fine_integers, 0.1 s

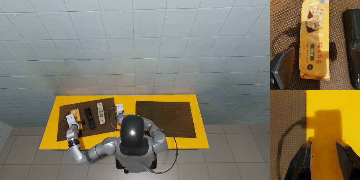R 287 140 41, 60 21 -77, 18 -98 -13, 32. L 185 451 84, 61 29 -73, 43 -90 0, 79. Camera -166 -18 1123, 53 3 -85, 3 -100 -2
28658,13969,4116,-27924,-1886,-9685,3247,18473,45087,8450,-27130,-6182,-10639,7911

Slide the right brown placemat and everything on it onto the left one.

29447,17502,3743,-27662,-2033,-9543,3294,18536,44401,10150,-27156,-5856,-11072,7933
